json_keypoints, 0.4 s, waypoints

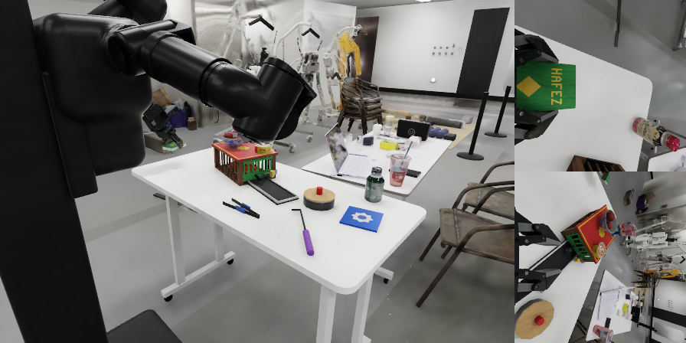R 410 -146 260, 71 49 -51, 57 -82 1, 38. L 456 488 99, 52 10 -85, 23 -97 3, 70. Camera -326 -869 542, 66 66 -36, 70 -71 0
{"right": {"points": [325.0, -204.4, 321.2, 393.9, -122.1, 260.2, 427.0, -170.2, 260.6]}, "left": {"points": [393.4, 476.4, 200.3, 466.4, 444.0, 100.1, 445.8, 531.6, 97.2]}}

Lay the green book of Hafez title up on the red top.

{"right": {"points": [325.4, -204.1, 322.2, 394.3, -122.3, 260.5, 427.1, -171.0, 260.6]}, "left": {"points": [340.4, 465.8, 277.4, 413.6, 446.8, 181.1, 406.4, 495.0, 178.5]}}
